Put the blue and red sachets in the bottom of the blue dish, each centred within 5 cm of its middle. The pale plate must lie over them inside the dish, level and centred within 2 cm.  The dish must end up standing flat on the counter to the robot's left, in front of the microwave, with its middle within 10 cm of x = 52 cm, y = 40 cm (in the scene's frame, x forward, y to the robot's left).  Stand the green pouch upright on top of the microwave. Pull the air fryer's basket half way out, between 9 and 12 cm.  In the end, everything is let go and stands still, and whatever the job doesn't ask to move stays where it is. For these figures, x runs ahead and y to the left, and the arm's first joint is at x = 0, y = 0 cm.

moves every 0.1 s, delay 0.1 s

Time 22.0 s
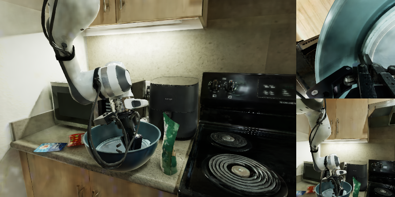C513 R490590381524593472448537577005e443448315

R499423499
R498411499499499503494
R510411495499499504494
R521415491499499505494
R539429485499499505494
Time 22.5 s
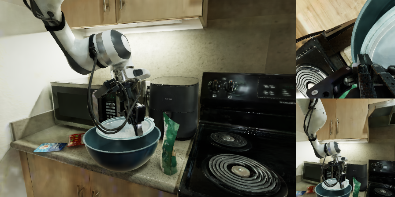C513 R494563380526592471449539577005e437443303

R553441481498499506494
R566459478498499506494
R573471478498499506494
R577486478498499505494
R580495479497499504494
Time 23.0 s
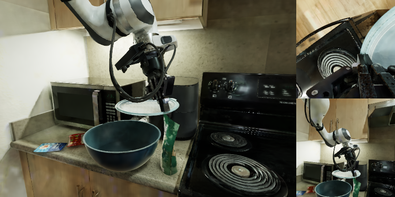C513 R516542369525593471449538577005e437441294

R583502481497498504494
R587505483497498503494
R591508485498497502494
R594510486498497502494
R594516487499497502495
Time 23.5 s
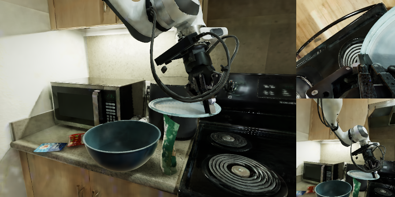C513 R545540355522593469449538577005e445444299

R593523488499497502494
R588538491500497502495
R584550493500497502494
R569568500500497502495
R556581506500497502495
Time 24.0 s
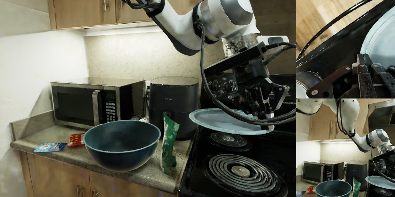C513 R575548344522592467449540576005e461451308

R539587513501497502495
R528588517501497502495
R520573517502498502494
R517559516
R514543514
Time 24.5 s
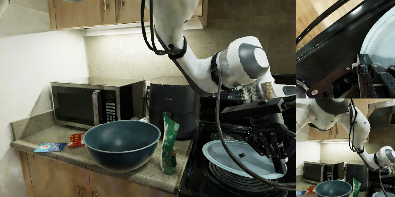C513 R585578344521592466446540574005e475464318

R512533512
R510522511
R508515510
R507511510
R506509510
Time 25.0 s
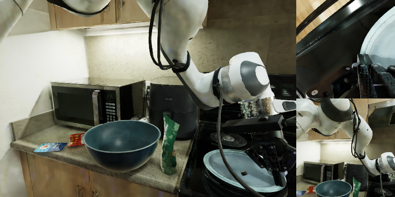C513 R587584344521592466446540574005e478469321

R506510510503501500514
R505510509503501500513
R505510508502500500512
R504508505
R502505503
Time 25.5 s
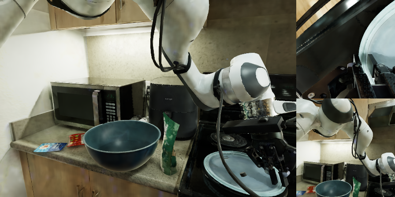C513 R588586346521592468446538575018e479470321

R501502501
hold
R499498500
R499498500
R498499500
R498499499
R498499499
R498499499
R498499499
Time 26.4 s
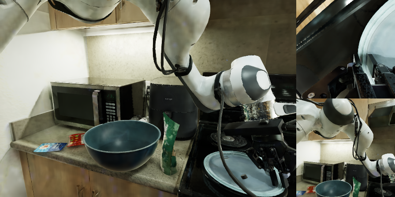C513 R589587347521592468446538575018e479471322

R498499499
R498499500
R498499500
R498499500
R498499499
R498499499
R498499499
R498499499
R498500499
R498500499
R498500499
hold
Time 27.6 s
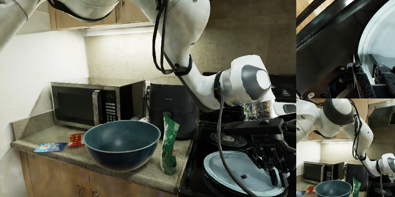C513 R589586347521592468446538575018e479471322

hold
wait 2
R499492501
R498484503
R489467507501502501500
R478453510501503501500
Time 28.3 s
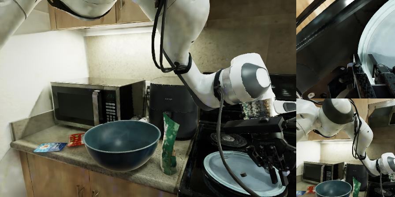C513 R588584347521593469446538575018e478469321

R454452514502505502507
R432457517503506502507
R415466518503508502510
R407472517503509501505
R406474515503510501507
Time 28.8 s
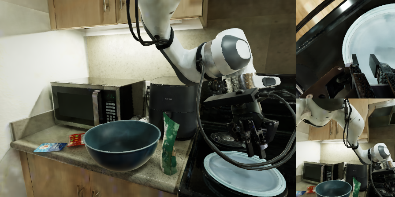C513 R572569355518594472448533579027e467458316

R408474513503510501500
R411473511503510500508
R413472510503510500500
R414472510503510500507
R415472511503510500500
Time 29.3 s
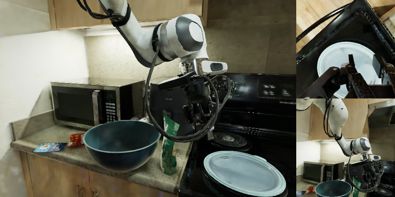C513 R538560364513596476453528584037e450446306

R415472512503511500507
R415472513503511500500
R416475515504511500507
R417477516504511500500
R418483518504511500508
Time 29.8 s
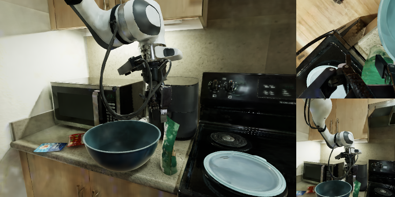C513 R506550372510597479460523589046e437441294

R418488521504511500500
R419497525503511500508
R420503528503511500500
R423512531503512501507
R426519535503512501500
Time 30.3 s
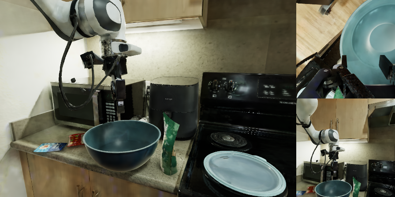C513 R473548382508598484467518593057e429440288

R430527540504511501507
R433534545505511500500
R434539548504511501507
R433541549504511501500
R432540552504511502508
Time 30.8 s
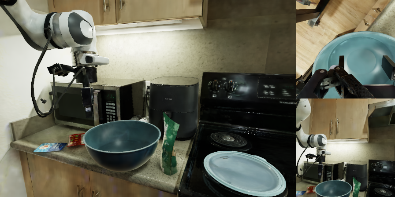C513 R443558396505599489476512596069e428441296

R431539555504511502500
R430538557504512502507
R430539557504512502500
R430540558504511502506
R430541558504511501500
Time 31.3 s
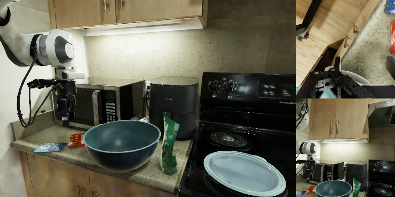C513 R416571411502600494485506599077e427446312

R432542558504510500507
R432543559504510500500
R439540555503510500506
R445538552503509500500
R460531544503508499500
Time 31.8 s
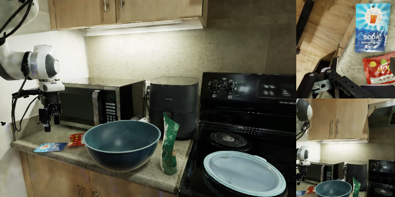C513 R390583425499600497492503600087e424455329

R473525537503507499500
R487518528502506498500
R497512522502505497500
R502509518502504497500
R504507516502504497500
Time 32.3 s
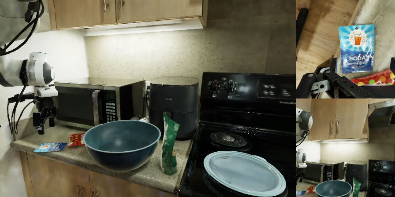C513 R383587431497600498495501600087e421461337

R503507514502503497500
R503508513501503497500
R502508511501503498500
R501507507
R500504504
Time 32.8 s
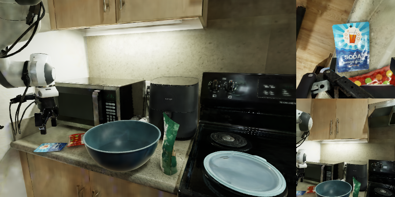C513 R384588434499600500497500600087e421462338

R500501502
hold
R500497499
R501498499
R501498498
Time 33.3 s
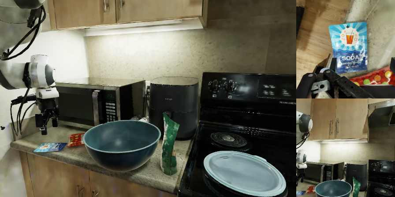C513 R383589435500600500498500600087e420463339

R501498498
R501498498
R501498498
R501498498
R501498498
R501499498
R501499498
R501500497
R501500497
R501500497
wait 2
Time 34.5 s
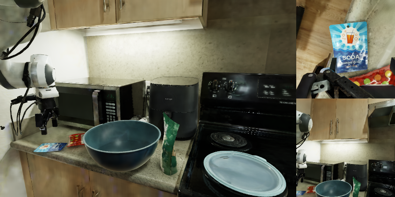C513 R384589435500600500498500600087e420463339

hold
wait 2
R500507499500498500500
R500513497500496500500
R501525494500493500500
R502536492500489500500
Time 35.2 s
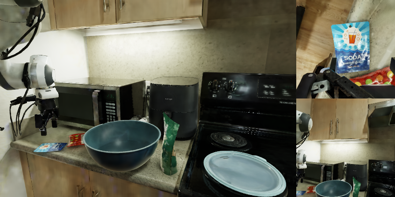C513 R384591433500600500497500600087e420463339

R502542494500490500500
R502544497500493500500
R501538501500495500500
R499531503500496500500
R498520505500497500500
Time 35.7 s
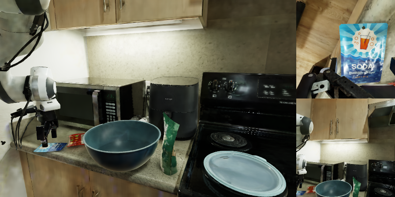C513 R385603430500600500490500600087e420466342

R497512506
R497507506
R497505507
R497505507501497499460
R497505507501497499460
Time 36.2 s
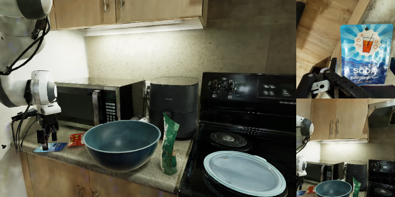C513 R385605430499600500490500599084e420468344

R497505506500498499460
R498504505500499500460
R499503504500499500460
R500502503500500500460
R501502500499500500460
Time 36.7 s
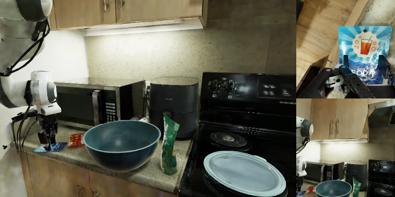C513 R384606431500600500488500599052e420469344

R501502499499500500460
R501502498499500500460
R501502498
R501502498
R501502498
R501502498
R501502498
R501502498
R501502498
R501502498
R501502498
R501502498
R501502498
R501502498
R503494497
R505486496
R513465493
R520444490
R527421486499497500490
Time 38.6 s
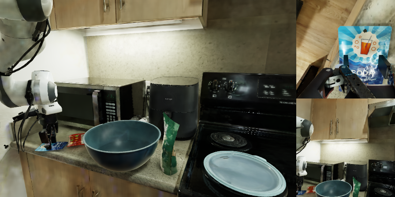C513 R386603433500600501487499599052e421466342

R531406479499493500490
R540405470499489501490
R548411464499488501490
R561429458498487501490
R570445456498487501490
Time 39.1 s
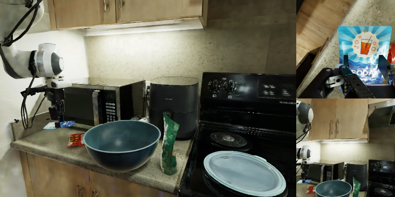C513 R400576431501600501476499597052e425455329

R577467454498486502490
R580484454499486502490
R582497454499486502490
R581503457500487501490
R579505461501487502490
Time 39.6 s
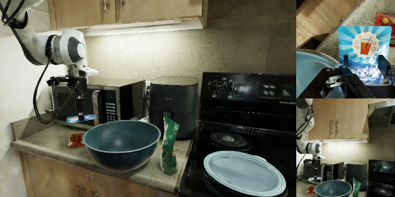C513 R431567420501600498458502591052e431447315

R577505464502487502490
R575509465503487502490
R574513467503486502490
R561531471503490502490
R550547476503494502490
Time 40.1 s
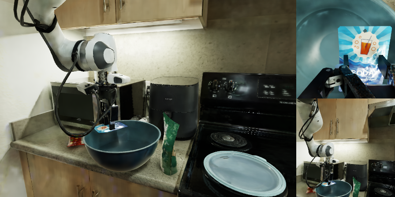C513 R466574407501600498441503581052e437446313

R531560483502497502490
R518567489
R508560495
R503551499
R501537500
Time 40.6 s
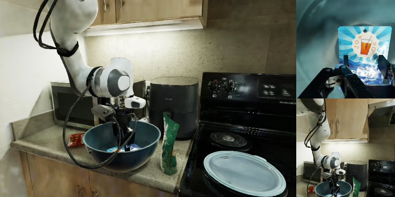C513 R475597401500600497439502579052e444451321

R501525502503501500490
R501511503503501500490
R502502503
R501500501502501500518
R501500501502501500518
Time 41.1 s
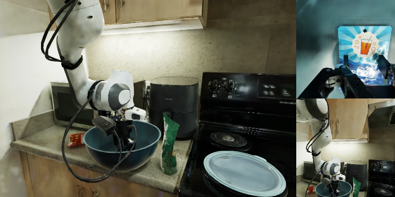C513 R475604402500600498439501579052e446455327

R501500501502501500518
R501500501502501500512
hold
R500497499
R499497499
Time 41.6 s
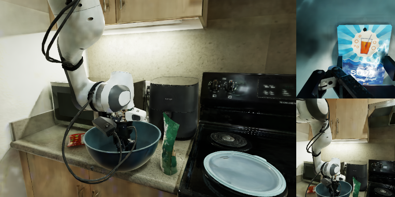C513 R476604402500600499439501579070e447456327

R499497498
R498497498
R497497498
R497497498
R497497498
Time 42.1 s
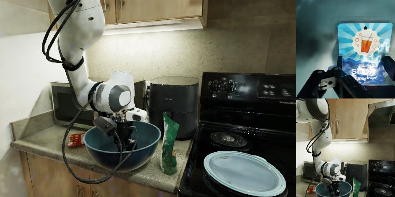C513 R476604402500600500439500580070e447455327

R497497498
R498498499
R499499499
R500500500
hold
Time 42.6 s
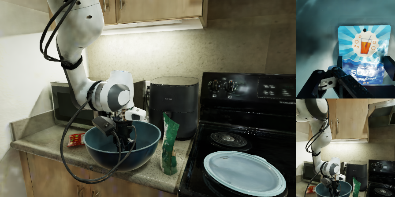C513 R476603402500600500439500580070e446454326

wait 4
R500492501
R500484501
R500462500500502500500
R499442499499503500500
R490425501498505501500
R482414505498507501500
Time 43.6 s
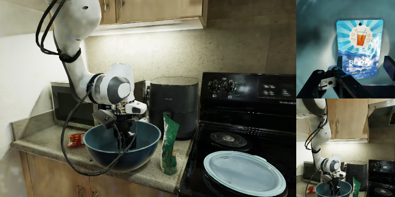C513 R476592403500600502440499580070e443451320

R462425518498509500506
R445440530498510500506
R431461539497510500507
R426476545496510500500
R427493548496511500500
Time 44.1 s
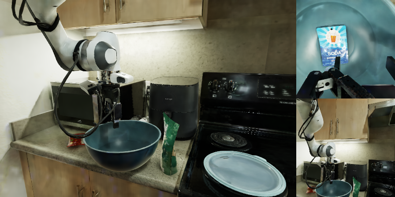C513 R460570413500600503446497584077e436445311

R431505551496511500500
R435521552496512499505
R438532553495512498505
R441542553495511497506
R442548553495511497500
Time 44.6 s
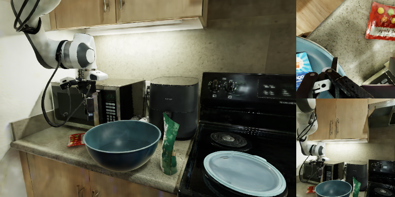C513 R431571429497600503455496589084e432450321

R450547549496510497500
R457545546497509497500
R471535537498508496500
R481527530498506496500
R493517522498505495500
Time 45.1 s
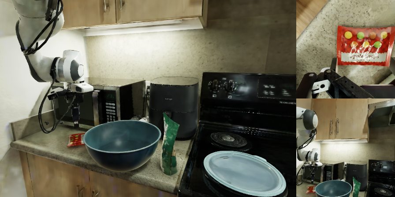C513 R410586444496600501463497593086e429462339

R501510515499504495500
R505506510498503495500
R507504506498503495500
R507504504498503495500
R507505503498503495500
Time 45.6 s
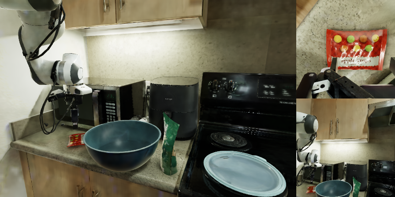C513 R409587447496600502464497593086e428466342

R505505502498503495500
R502504502498502497500
R500502501
hold
hold
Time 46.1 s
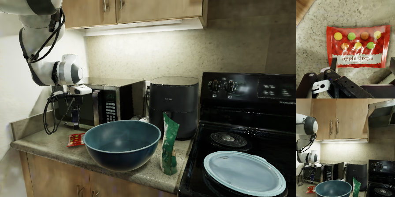C513 R410589448500600499466501594086e427467344

hold
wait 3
R500506499
R500512499
R499525499
R499537500501499500500
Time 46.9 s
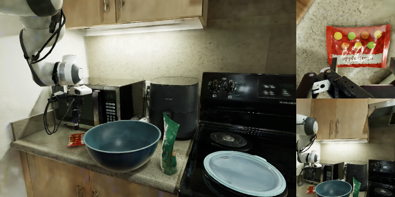C513 R411590447500600498466502594086e427469345

R499541502
R498542504
R498534505
R498527506503500501500
R499515507503500501500
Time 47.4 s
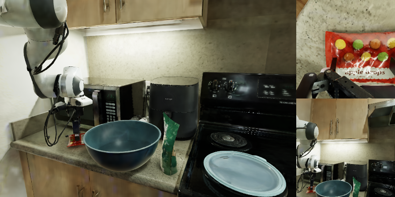C513 R411604446500600497465503594086e427473349

R499507508503500500500
R499502508503500500500
R498501508503500500500
R498501507503500501460
R499502506503500501460
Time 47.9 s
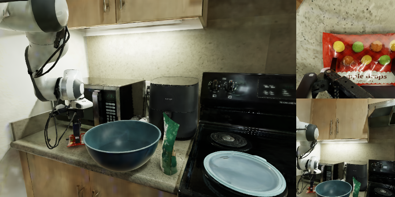C513 R411605446500600497465503594082e426475350

R499503505503500500460
R499503503502500500460
R499502501501500500460
R500501499500500500460
R500502499500500500460
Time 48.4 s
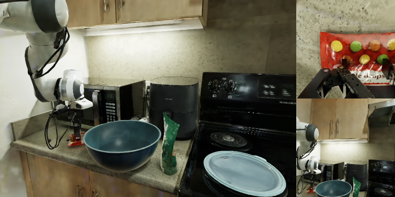C513 R411605448500600500465501594057e426475350

R500502499500500500460
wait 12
R500495493
R499488488
R507466485
R515445482
R518419478500498500490
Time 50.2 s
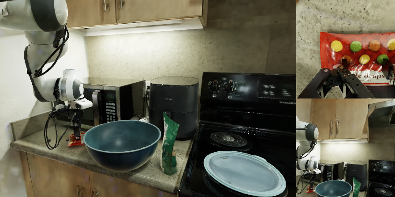C513 R411603447501600501465500594057e427471347

R518401473499495501490
R520393467497492501490
R520392462497490502490
R532416448496488503490
R544441436496487503490
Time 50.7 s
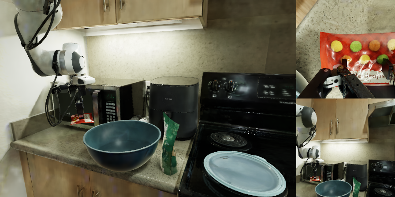C513 R420570443503600503460498592057e429457332

R556473425496488503490
R565493421497489503490
R574504427498490502490
R577507435499489503490
R575509446500489503490
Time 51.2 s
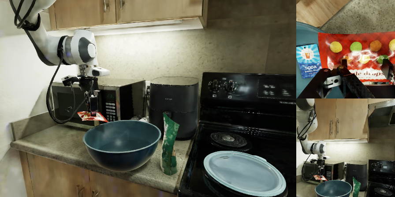C513 R445568420503600499449502586057e433447316

R574509456501488503490
R566522464501490503490
R559535470501491504490
R540549477501493504490
R525559484501495504490
